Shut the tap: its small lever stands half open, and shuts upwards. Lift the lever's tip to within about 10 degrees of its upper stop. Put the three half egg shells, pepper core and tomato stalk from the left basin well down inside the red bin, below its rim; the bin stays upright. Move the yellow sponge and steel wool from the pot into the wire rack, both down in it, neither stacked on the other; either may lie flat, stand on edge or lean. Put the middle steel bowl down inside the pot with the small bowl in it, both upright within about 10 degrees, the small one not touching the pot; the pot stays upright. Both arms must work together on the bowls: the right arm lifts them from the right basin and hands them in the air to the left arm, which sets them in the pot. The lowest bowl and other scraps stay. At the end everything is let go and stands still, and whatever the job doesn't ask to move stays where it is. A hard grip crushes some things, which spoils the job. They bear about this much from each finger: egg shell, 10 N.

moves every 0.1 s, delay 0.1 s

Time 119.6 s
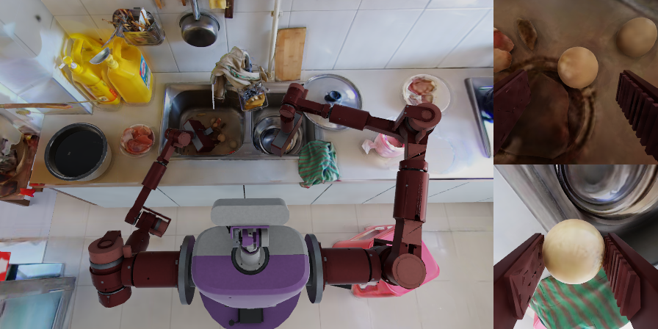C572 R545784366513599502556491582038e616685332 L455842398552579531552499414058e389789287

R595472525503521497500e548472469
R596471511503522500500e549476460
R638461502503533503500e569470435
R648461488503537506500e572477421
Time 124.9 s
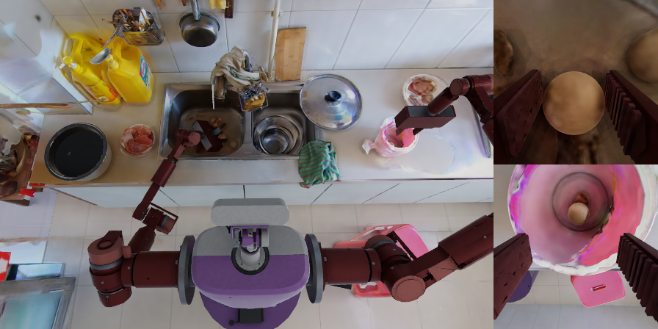C572 R650762367500600499600500502058e670666281 L464850401553579531552499414040e396788290

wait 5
L500500500500500500505
L500500500500500500505
hold
hold
hold
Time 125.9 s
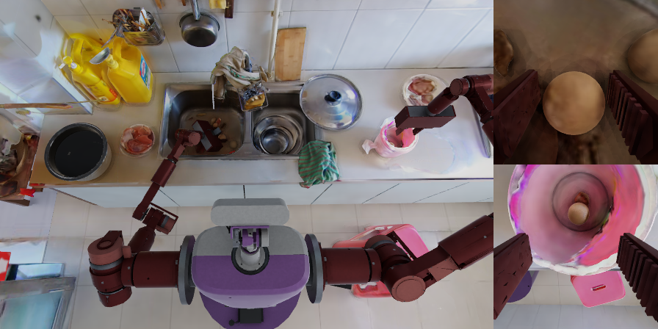C572 R650762367500600499600500502058e670666281 L464850401553579531552499414045e396788290

hold
L500500500500500500493
L500500500500500500493
hold
hold
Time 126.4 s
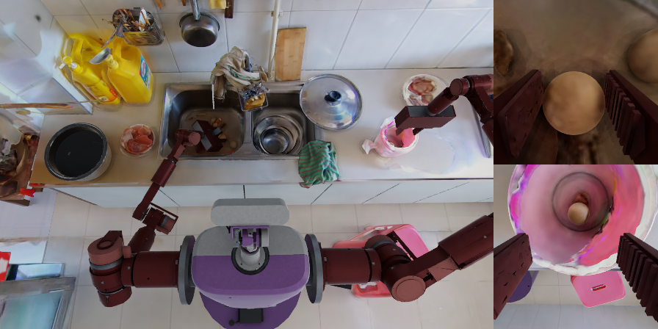C572 R650762367500600499600500502058e670666281 L464850401553579531552499414040e396788290

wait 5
L492489496
L485478492
L477468487
L472460484
L470458484
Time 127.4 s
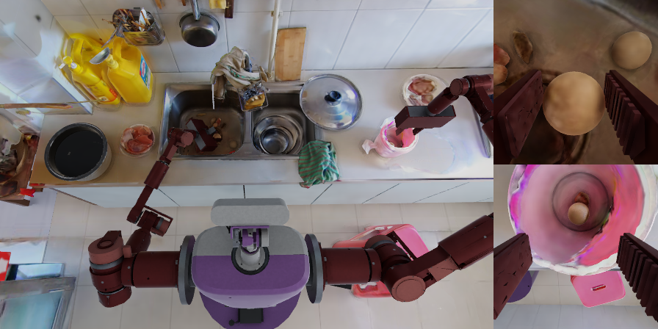C572 R650762367500600499600500502058e670666281 L457839397553579531551500414040e390788287

L470459483
L470459483
L470458484
L472457484
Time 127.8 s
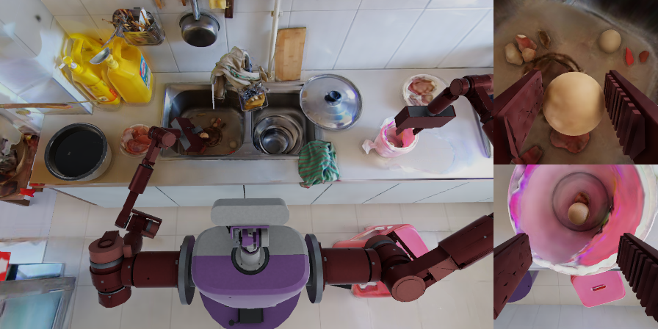C572 R650762367500600499600500502058e670666281 L444820390553579531551500414040e379788283

L473457483
L490457479
L507457475
L523463473
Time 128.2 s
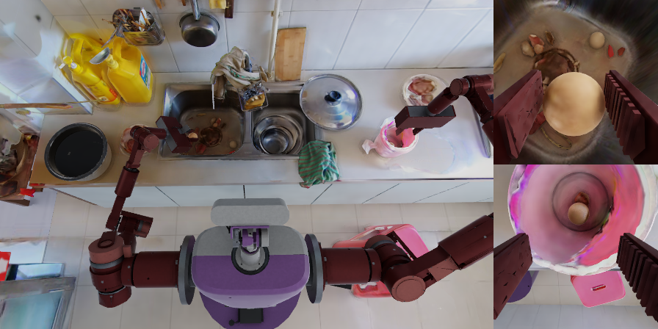C572 R650762367500600499600500502058e670666281 L437802381553579531552499415040e372786282

L534469474
L538471474
L537470474
L537470474
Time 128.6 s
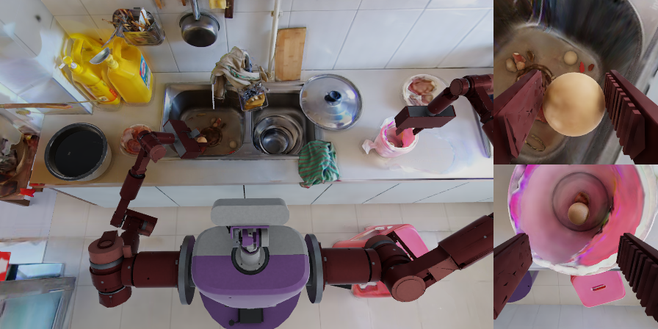C572 R650762367500600499600500502058e670666281 L451788369553579531552499415040e377786285

L538470475
L538470475
L538470475
L539470475
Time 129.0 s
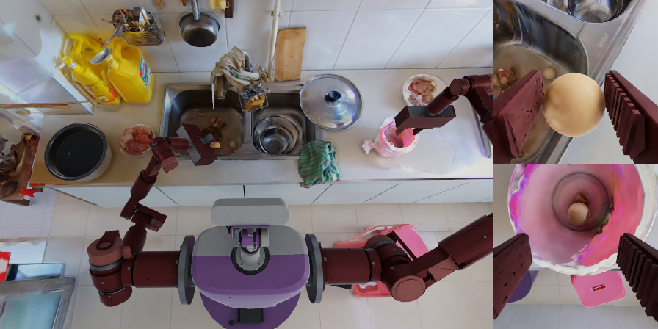C572 R650762367500600499600500502058e670666281 L467775358553579531552499415040e388784293

L539470475
L539469476e542489518
L539469476e543487518
L533474479
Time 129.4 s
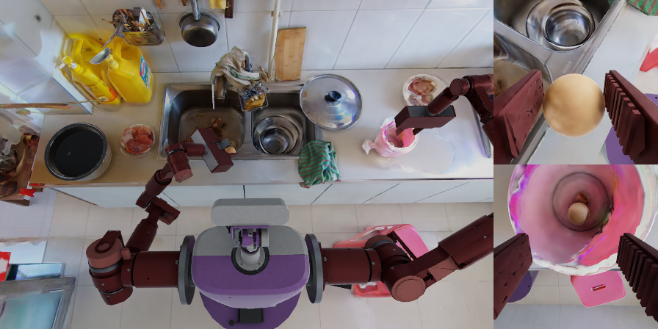C572 R650762367500600499600500502058e670666281 L484762348552579531552499415040e402780301

L526480484
L513490492
L503497498e499498503
hold
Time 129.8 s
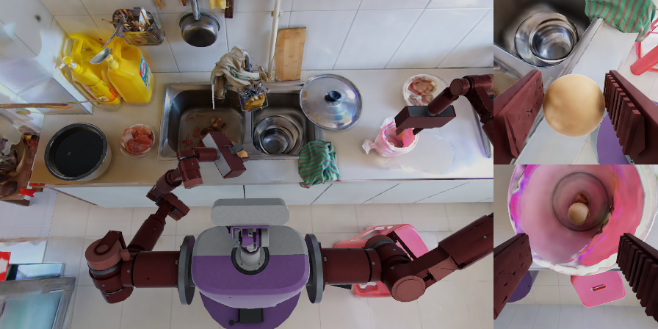C572 R650762367500600499600500502058e670666281 L493755343553579531551499414040e412775306

hold
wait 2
L501509502e494506494
L503534508500499499500e483520478
L504564510499499498500e470535459
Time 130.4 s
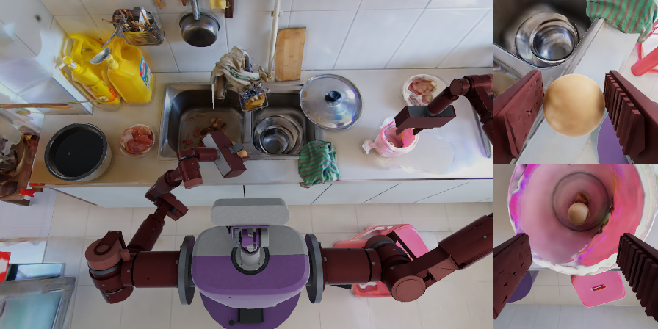C572 R650762367500600499600500502058e670666281 L494758344554578532551500414040e409777303

L501585505e463539445
L496592496499499501500e463534440
L494581489500500502500e468525446
L495553488500501502500e480514464
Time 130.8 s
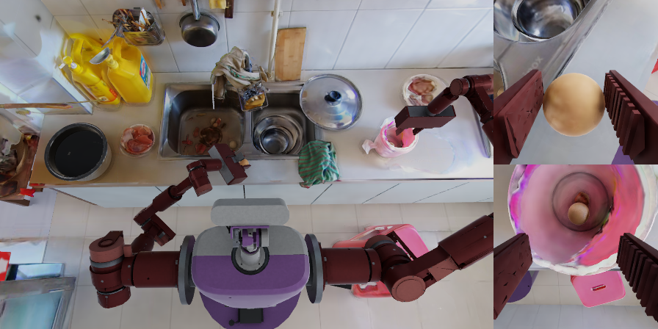C572 R650762367500600499600500502058e670666281 L494792345554578532552499415040e396791284

L498522493e493505485
L500504498
hold
hold
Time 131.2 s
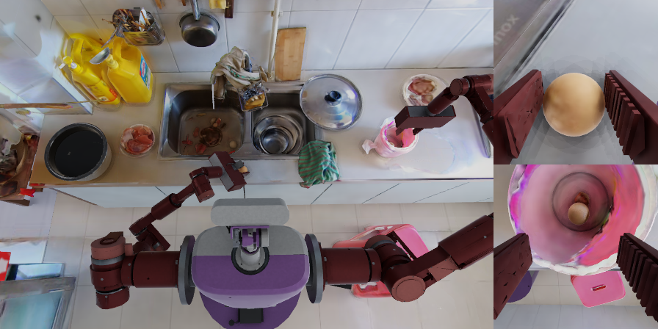C572 R650762367500600499600500502058e670666281 L493802343553579531552499415040e392794275

hold
L500500500500500500513
L500500500500500500513
hold
hold
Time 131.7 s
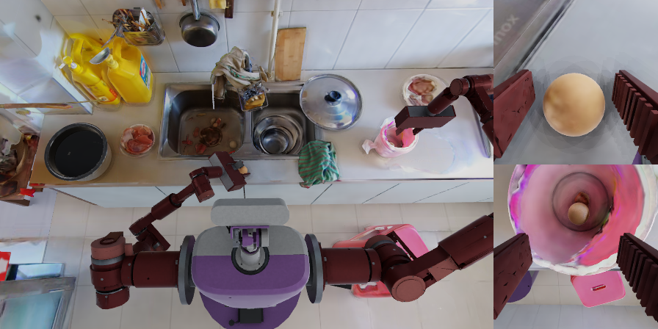C572 R650762367500600499600500502058e670666281 L493802343553579531552499415053e392794275

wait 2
L496489498
L493478497
L490469507500505501500
L487464517499509503500
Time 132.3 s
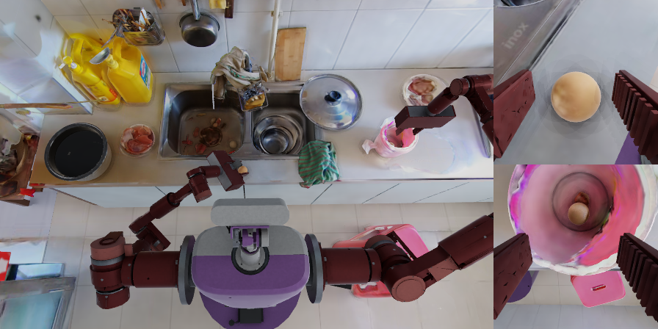C572 R650761367500600499600500502058e670666281 L491796342553579530550500413053e392792279

L487465529499511504500e508475547
L488469536499513505500e508471548
L487471537498513505505
L487471537498514505505
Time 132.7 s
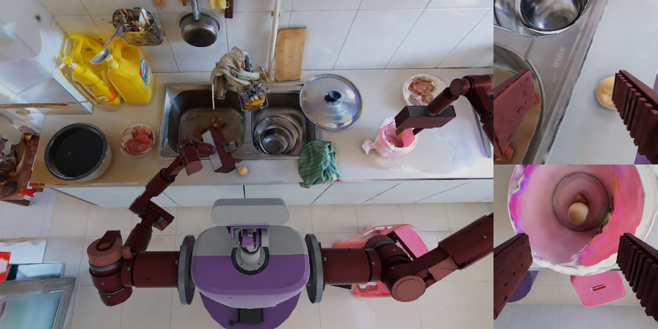C572 R650761367500600499600500502058e670666281 L485783354552584519534500406054e394782298

L490475531499511504500
L492480524499508503500
L496490512499504501500
L500497503
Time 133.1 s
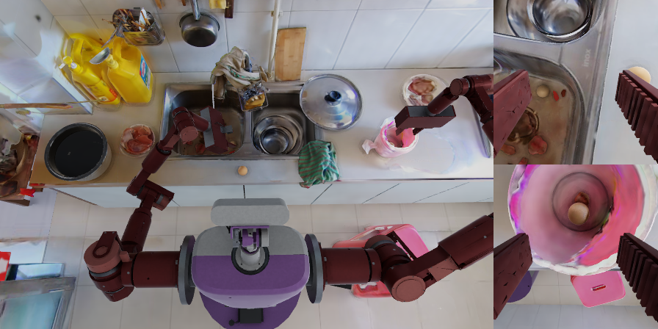C572 R650761367500600499600500502058e670666281 L480774366549587509519500402057e395769312

hold
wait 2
L501505504e500501499
L503520516499500499500e502506495
L503541530499500497500e504511490
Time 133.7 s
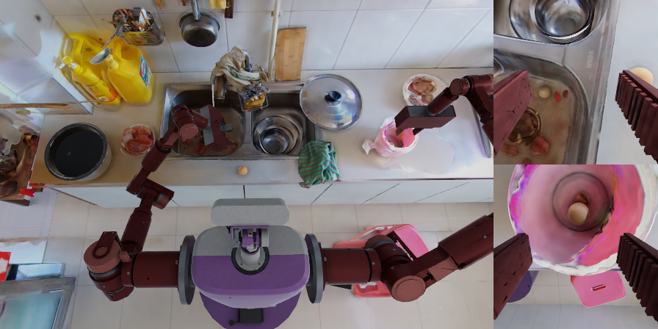C572 R650761367500600499600500502058e670666281 L481774367550586509519499402057e395768312

L501562538499499497500e504516486
L496580540e506518484
L489591535e507518482
L483595526500499501500e506518482
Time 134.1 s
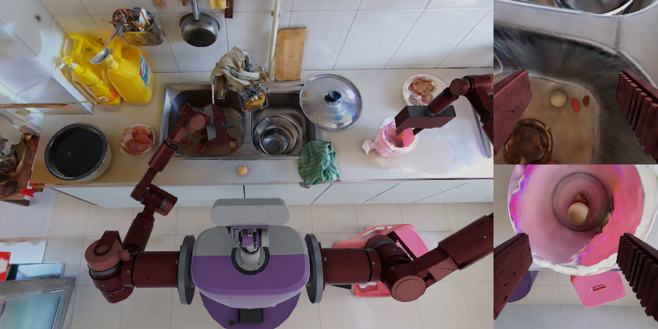C572 R650761367500600499600500502058e670666281 L481799383552585508518498402057e397774307

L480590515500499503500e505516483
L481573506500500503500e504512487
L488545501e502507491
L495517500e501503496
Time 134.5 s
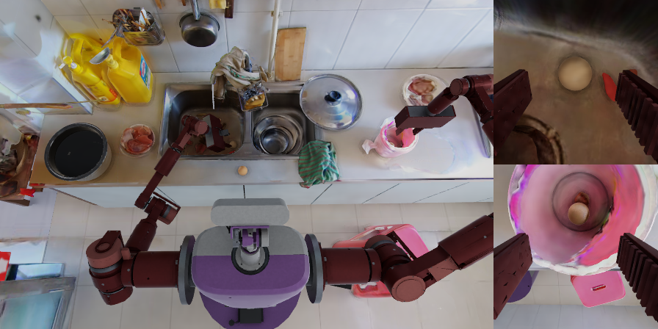C572 R650761367500600499600500502058e670666281 L472839390549587509519499402057e400781300

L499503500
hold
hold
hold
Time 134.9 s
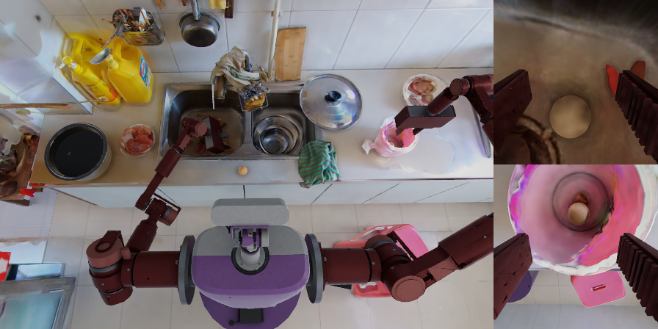C572 R650761367500600499600500502058e670666281 L471841390549587508519499402057e400782299

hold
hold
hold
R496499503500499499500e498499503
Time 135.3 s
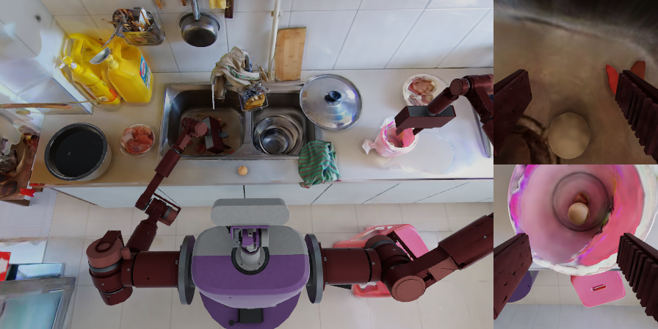C572 R650761367500600499600500502058e669666282 L471841390549587508519499402057e400782299

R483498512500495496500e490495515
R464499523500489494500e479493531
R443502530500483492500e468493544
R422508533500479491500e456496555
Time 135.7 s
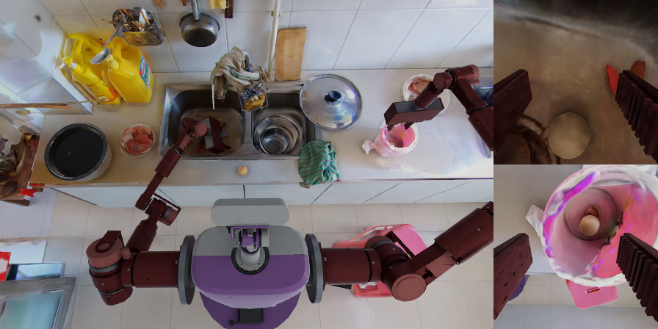C572 R639761373507600499599493514058e662665291 L471841390549587508519499402057e400782299

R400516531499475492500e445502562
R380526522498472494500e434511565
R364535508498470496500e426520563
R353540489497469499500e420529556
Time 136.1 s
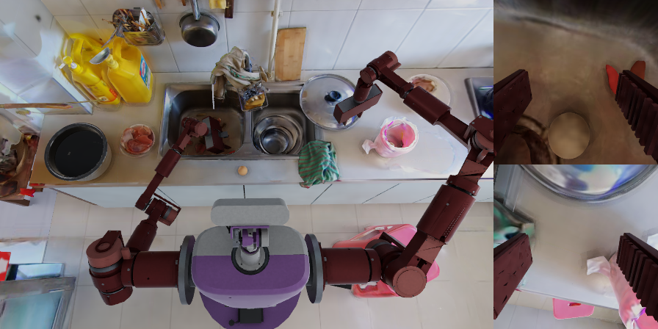C572 R594769384517599503585484550058e637667316 L471841390549587508519499402057e400782299

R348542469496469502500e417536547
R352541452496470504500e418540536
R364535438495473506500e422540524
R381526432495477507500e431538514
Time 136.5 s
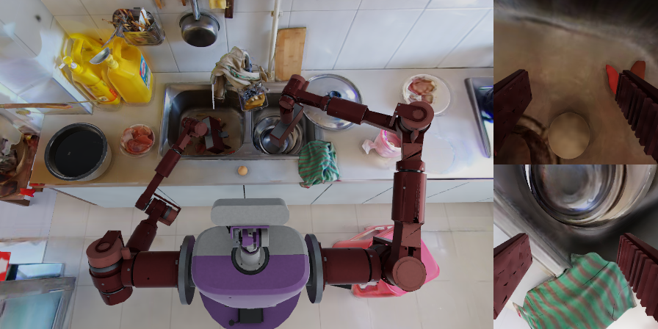C572 R537784372512599506559488580058e607680333 L471841390549587508519499402057e400782299

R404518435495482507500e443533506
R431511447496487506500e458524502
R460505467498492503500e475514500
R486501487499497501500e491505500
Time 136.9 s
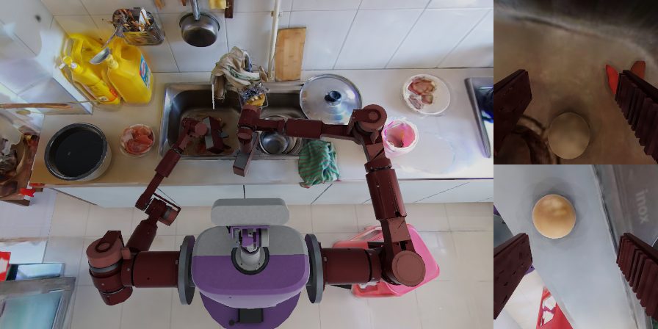C572 R494792343501600500533499594058e582694337 L471841390549587508519499402057e400782299

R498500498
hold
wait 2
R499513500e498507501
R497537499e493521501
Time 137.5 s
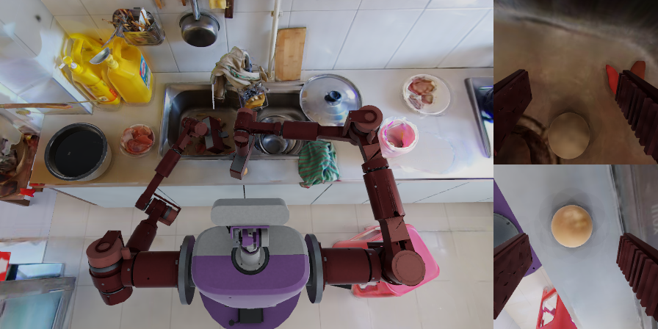C572 R492792342501600500532500595058e579695337 L471841390549587508519499402057e400782299

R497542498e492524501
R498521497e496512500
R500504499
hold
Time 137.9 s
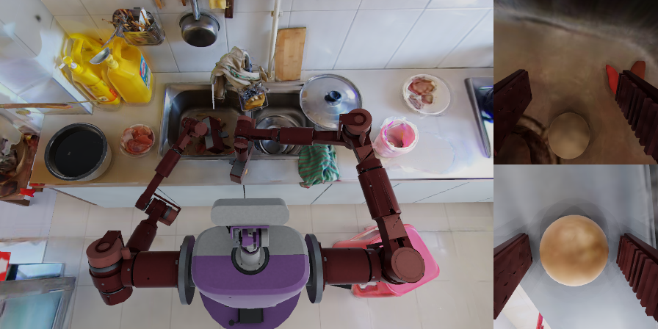C572 R491805341501600499532500595058e577702337 L471841390549587508519499402057e400782299

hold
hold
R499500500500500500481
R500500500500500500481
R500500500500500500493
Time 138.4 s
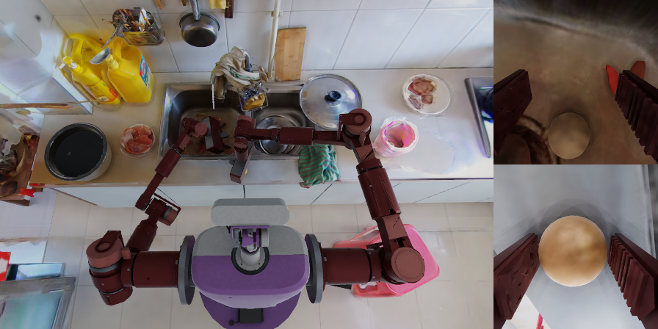C572 R491805341501600499532500595046e577702337 L471841390549587508519499402057e400782299

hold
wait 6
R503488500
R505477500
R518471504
